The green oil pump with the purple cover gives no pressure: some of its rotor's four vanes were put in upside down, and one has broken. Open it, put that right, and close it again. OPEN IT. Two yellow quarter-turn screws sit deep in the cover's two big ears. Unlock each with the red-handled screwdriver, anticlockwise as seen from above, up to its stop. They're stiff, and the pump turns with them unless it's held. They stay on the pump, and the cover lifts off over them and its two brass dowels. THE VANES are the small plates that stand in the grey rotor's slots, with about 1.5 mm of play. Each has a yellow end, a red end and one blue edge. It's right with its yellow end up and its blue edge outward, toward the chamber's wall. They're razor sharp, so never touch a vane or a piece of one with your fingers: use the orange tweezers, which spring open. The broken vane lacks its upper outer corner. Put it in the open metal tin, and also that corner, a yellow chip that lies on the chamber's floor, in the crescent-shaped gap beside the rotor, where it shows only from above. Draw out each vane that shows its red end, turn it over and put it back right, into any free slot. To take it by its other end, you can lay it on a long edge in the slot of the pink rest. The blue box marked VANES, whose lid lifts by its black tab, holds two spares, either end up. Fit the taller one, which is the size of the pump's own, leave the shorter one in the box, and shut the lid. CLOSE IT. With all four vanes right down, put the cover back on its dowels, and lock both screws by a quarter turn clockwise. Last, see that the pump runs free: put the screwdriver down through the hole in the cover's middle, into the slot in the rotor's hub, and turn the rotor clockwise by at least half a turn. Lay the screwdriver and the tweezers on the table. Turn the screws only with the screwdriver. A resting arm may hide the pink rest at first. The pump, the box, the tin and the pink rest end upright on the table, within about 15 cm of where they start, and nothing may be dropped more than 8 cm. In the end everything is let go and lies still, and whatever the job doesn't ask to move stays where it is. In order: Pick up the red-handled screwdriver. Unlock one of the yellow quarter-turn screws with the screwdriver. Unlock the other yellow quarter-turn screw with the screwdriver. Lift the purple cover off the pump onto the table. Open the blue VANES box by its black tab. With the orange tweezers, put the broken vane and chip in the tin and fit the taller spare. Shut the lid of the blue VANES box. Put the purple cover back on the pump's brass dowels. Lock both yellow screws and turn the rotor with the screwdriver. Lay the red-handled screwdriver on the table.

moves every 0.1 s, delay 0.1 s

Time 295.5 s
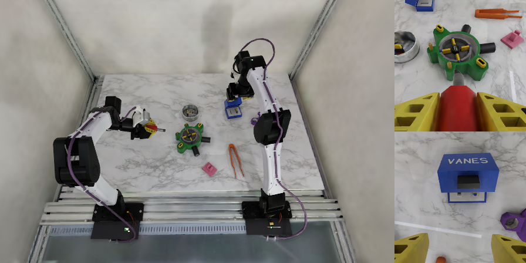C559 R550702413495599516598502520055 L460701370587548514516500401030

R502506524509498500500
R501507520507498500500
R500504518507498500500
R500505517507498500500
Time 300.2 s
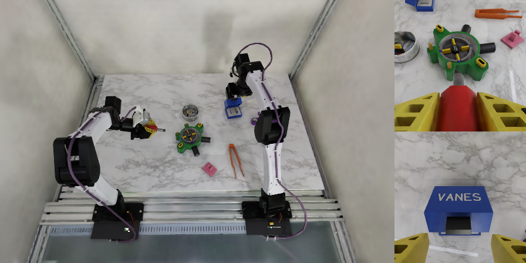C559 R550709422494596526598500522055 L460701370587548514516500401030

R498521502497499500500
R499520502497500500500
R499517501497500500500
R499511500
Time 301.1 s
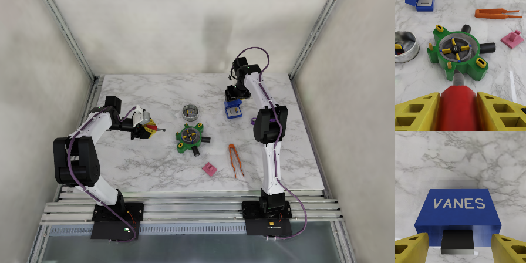C559 R550715422495597524598500522055 L460701370587548514516500401030

R499497500
R500497500
R500496500
R500497500
R499497500
R499497500
R499497500
R500497500
R500497500
R500497500
R500497500
R500497500500500500464
R500497500500500500464
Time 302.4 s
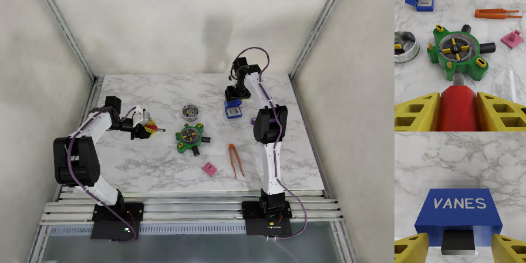C559 R550715422495597524598500522038 L460701370587548514516500401030

R500497500500500500481
R500498500500500500494
R500498501500500500494
R500499501500500500494
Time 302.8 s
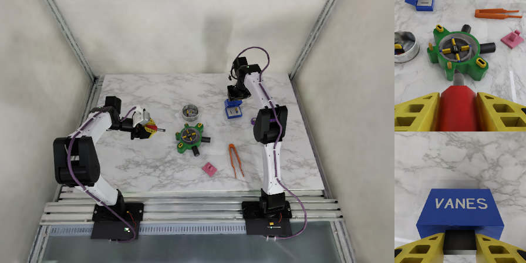C559 R550714422495597524598500522026 L460701370587548514516500401030

R500500499503500500504
R500504497504500500500
R501505495508500501500
R502502494512500502500
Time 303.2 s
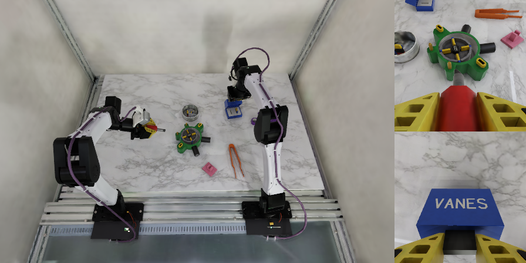C559 R550715422494596527598500522026 L460701370587548514516500401030

R503503493516500503500
R502504494518500503500
R502505494520500504500
R501505496520500504500
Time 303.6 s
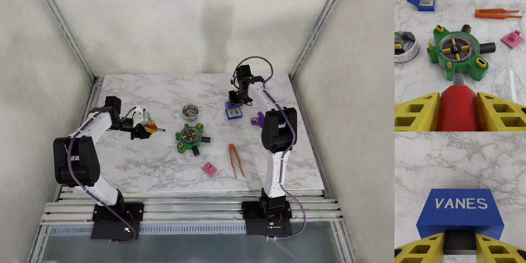C559 R551716418491591541598500522026 L460701370587548514516500401030

R501507495521500504500
R501508495521500504500
R501509495522500504500
R501509495522500504500
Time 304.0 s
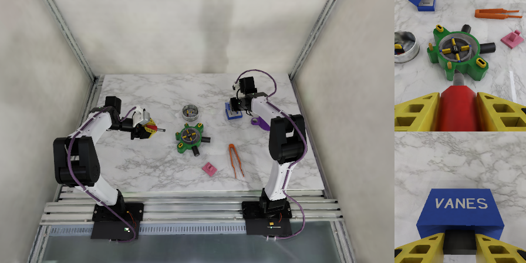C559 R552717414488580559598499522026 L460701370587548514516500401030

R501510496522500505500
R502511495522500505500
R502511494522500505500
R502512493521500504500
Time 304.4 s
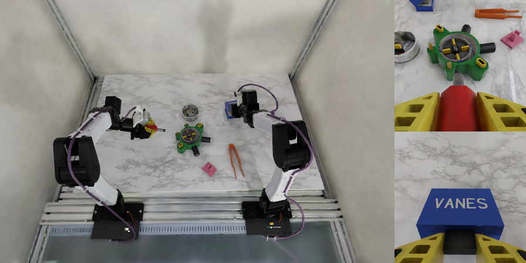C559 R552719413484564575597499522026 L460701370587548514516500401030

R503512492521500504500
R503512491520500504500
R503513492521500505500
R503513494520501505500
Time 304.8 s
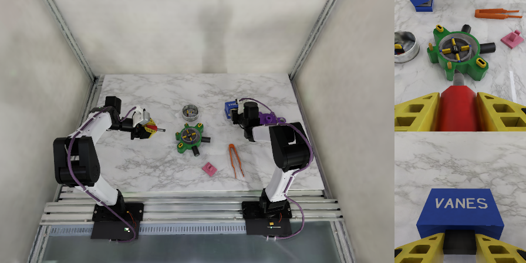C559 R552722411481547586597498522026 L460701370587548514516500401030

R503511495516501504500
R504510494514501503500
R504511492513501503500
R505511491513501503500
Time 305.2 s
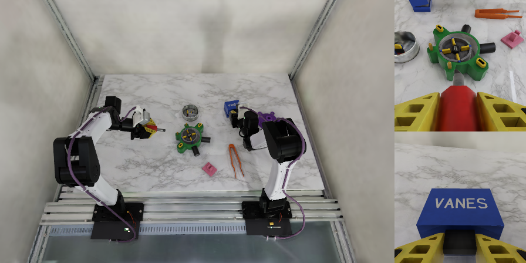C559 R551724411479532592597498522026 L460701370587548514516500401030

R505510490512501503500
R505510489511501503500
R505508490507501502500
R505506490504501501500
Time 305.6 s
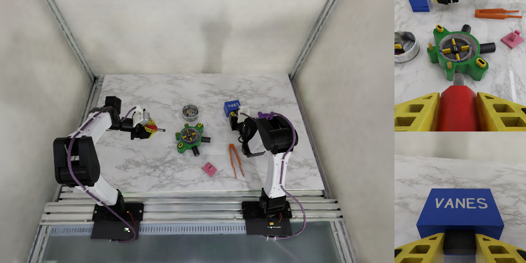C559 R551726411479521596597498522026 L460701370587548514516500401030

R505506490
R505505490
R505505491
R505505491
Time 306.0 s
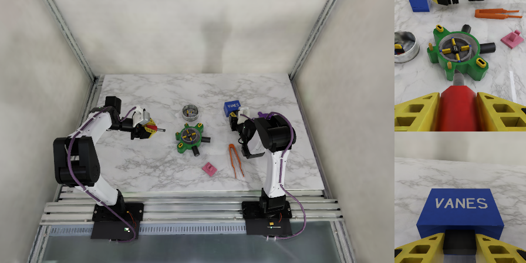C559 R552726410479520596597498522026 L460701370587548514516500401030

R505505493
R504504496
R503504498
R502504499
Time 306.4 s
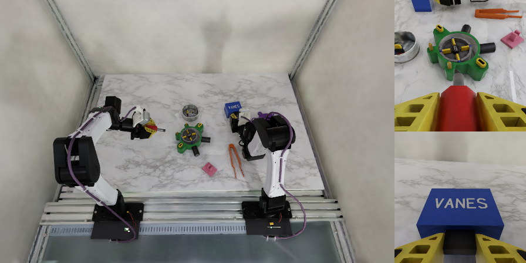C559 R552726409479518596598498522026 L460701370587548514516500401030

R502504499
R502504499
R502504499
R501504499
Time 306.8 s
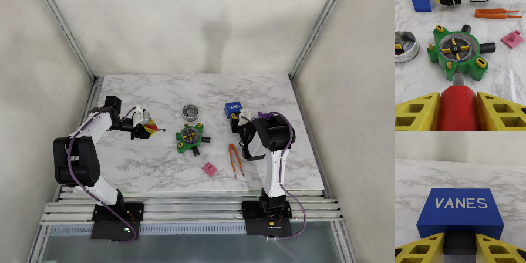C559 R552726409479518596598498522026 L460701370587548514516500401030

R501504499
R501504499
R501503499
R501503499
R501504499
R501503499
R501503499
R500503499
R500503500
R500503500
R500503500
R500503500499500500524
R500503500499500500524
R499499501500500501516
R497486504505500501500
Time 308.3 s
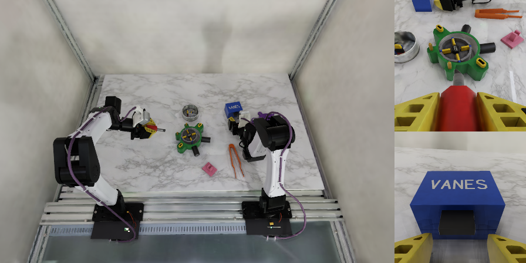C559 R553732407480526594598498521049 L460701370587548514516500401030

R497480506507499502500
R497480506508499502500
R498472502507499502500
R499464498507500501500
R500450494506500501500
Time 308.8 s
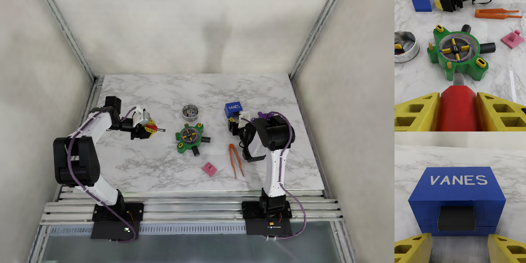C559 R553730407480524595598499521049 L460701370587548514516500401030

R501442490505500501500
R500438492
R500441494
R505460500491499495506
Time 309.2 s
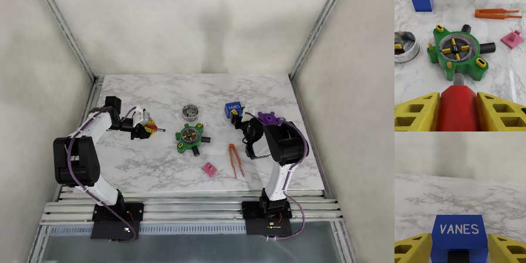C559 R554707405479514597598498521049 L460701370587548514516500401030

R510475508486498490506
R518493517481497484508
R522507518477495480505
R524515514475492478500
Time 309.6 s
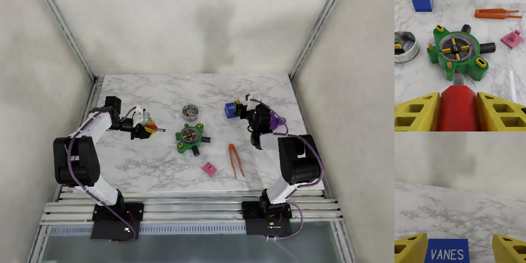C559 R560698412483525595598492520059 L460701370587548514516500401030

R524515510475489478500
R526515505474486480500
R527518502473485482500
R528525496471483484500
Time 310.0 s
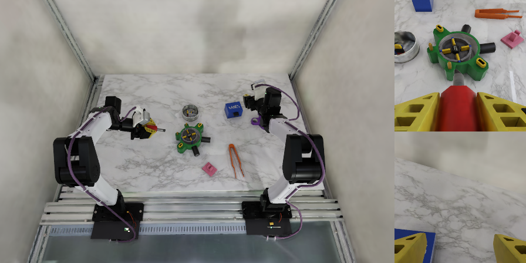C559 R571695418485545588594477527059 L460701370587548514516500401030

R528531490470482487500
R529533481470480490500
R529531475470478493500
R515525476477481497500
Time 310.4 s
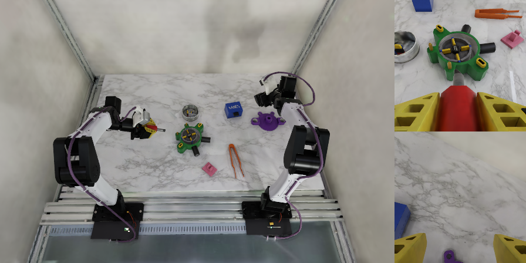C559 R585700419483566573587474543059 L460701370587548514516500401030

R512523471479481500500
R511522465479479503500
R511517470482481504500
R515516466483482507500
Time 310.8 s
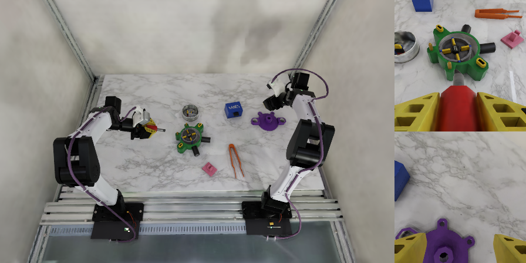C559 R594704413477578559580481557059 L460701370587548514516500401030

R512518460483481511500
R506515463485482512500
R498523470488486511500
R488528477491488509500
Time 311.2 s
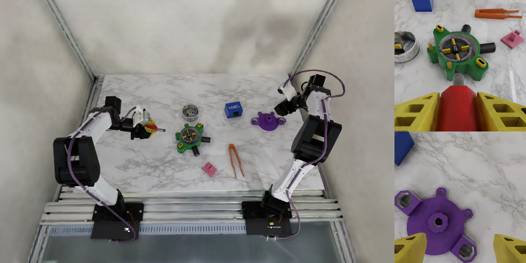C559 R604708406469583547574491566059 L460701370587548514516500401030

R484530483494490508500
R484532485494492508500
R486529487495494508500
R489523493497495506500
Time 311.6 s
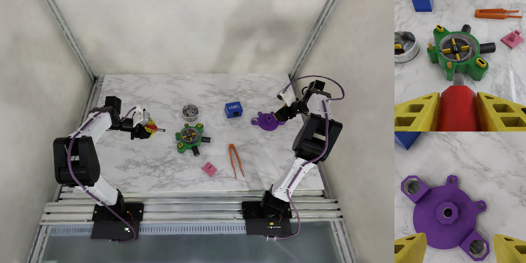C559 R602715403464584541571496571059 L460701370587548514516500401030

R490518495498496506500
R491517495498496506500
R490518494498496506500
R490518493497496506500
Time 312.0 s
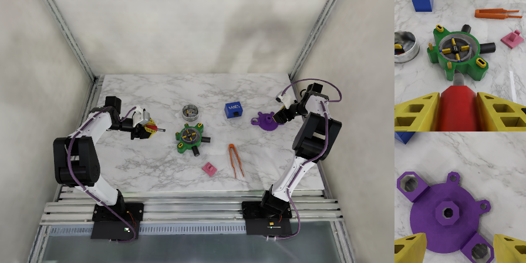C559 R602718403464584541570495571059 L460701370587548514516500401030

R490518493497497506500
R490516493498497506500
R490514493498497506500
R490511493497497506500
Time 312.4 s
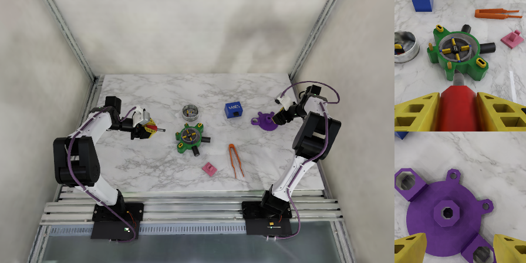C559 R602721403464584541570495571059 L460701370587548514516500401030

R491508494497497506500
R490508493497497506500
R490508493497497506500
R490507493497497506500
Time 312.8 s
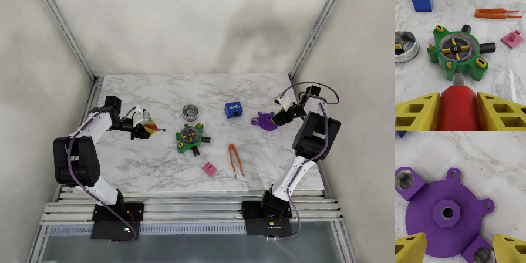C559 R601722403463583541570495571059 L460701370587548514516500401030

R491507493497497505500
R493505494498498504500
R495503494498499503500
R497502494498500502500
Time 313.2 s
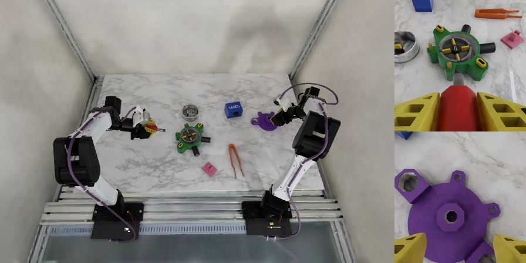C559 R600723403459582540568498573059 L460701370587548514516500401030

R498501495
R500501497
hold
hold
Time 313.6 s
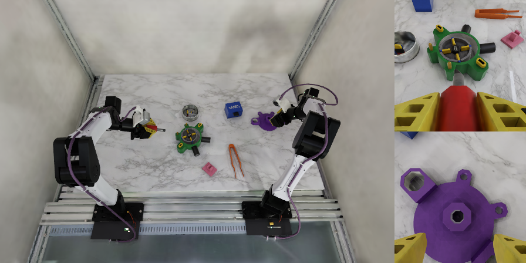C559 R599724402458582539568500573059 L460701370587548514516500401030

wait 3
R495505503
R492511505
R492511506500499499500
R493511510
R492511513
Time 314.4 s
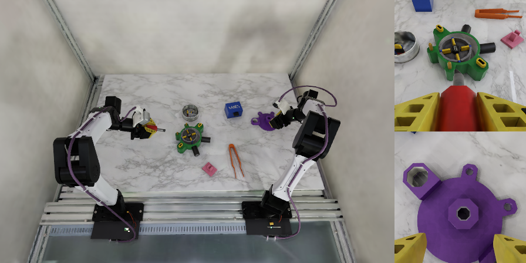C559 R598726400457583537568503573059 L460701370587548514516500401030

R491512514
R492512512
R493511512
R495510512
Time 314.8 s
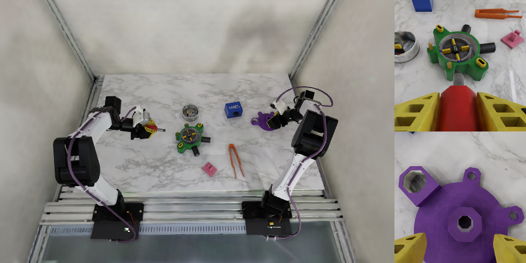C559 R596729402457582537568503574059 L460701370587548514516500401030

R495511512
R495511511
R496509510
R497506509
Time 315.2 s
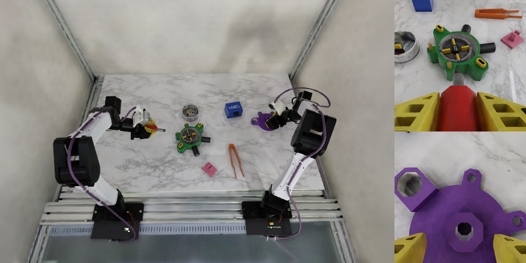C559 R595731403457582537568503573059 L460701370587548514516500401030

R497504509
R498503508
R497503508
R497503508
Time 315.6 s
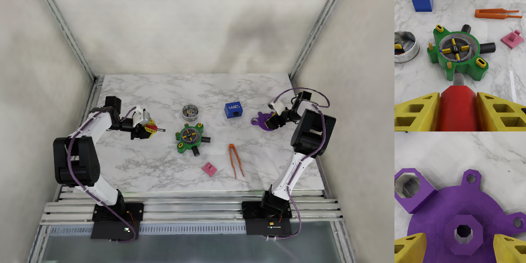C559 R595731403457582538568502573059 L460701370587548514516500401030

R498503506
R500503504
R502501502
R502501501
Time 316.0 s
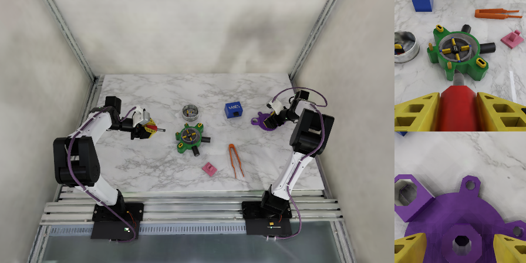C559 R594732405458582538568500573059 L460701370587548514516500401030

hold
hold
hold
R500500500500500501460
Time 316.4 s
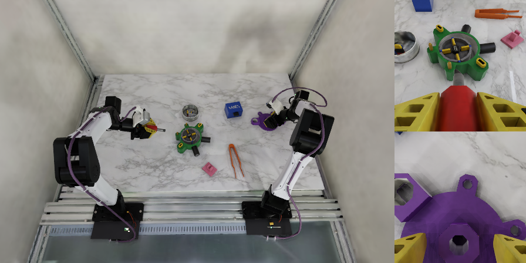C559 R595732405459583538568500573059 L460701370587548514516500401030

R500500499500500501460
R500499500500500501460
R500499500500500501469
R500499500500500501469
